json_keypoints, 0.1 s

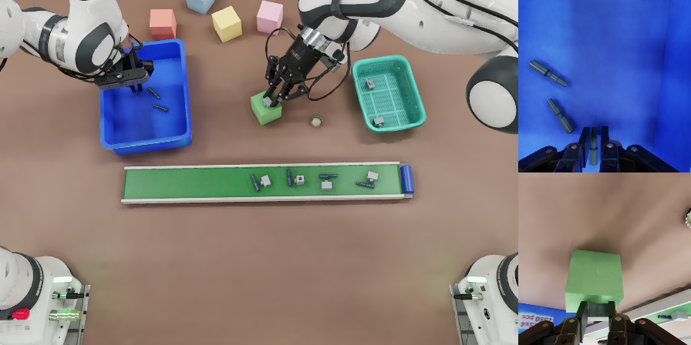R 463 -15 74, -44 55 -71, -78 -62 0, 23. L 532 356 29, -1 1 -100, -22 98 1, 13. Camera -86 0 1038, 34 2 -94, 0 -100 -2
{"right": {"points": [515.5, -81.1, 159.6, 479.8, -1.5, 74.4, 446.1, -28.3, 74.4]}, "left": {"points": [533.5, 354.5, 148.8, 528.3, 371.9, 29.0, 535.5, 339.3, 28.6]}}

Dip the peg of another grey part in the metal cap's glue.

{"right": {"points": [514.9, -78.9, 161.5, 470.8, -5.9, 76.4, 454.8, -18.5, 76.4]}, "left": {"points": [534.6, 353.0, 140.0, 530.4, 369.7, 20.1, 537.8, 337.0, 20.0]}}
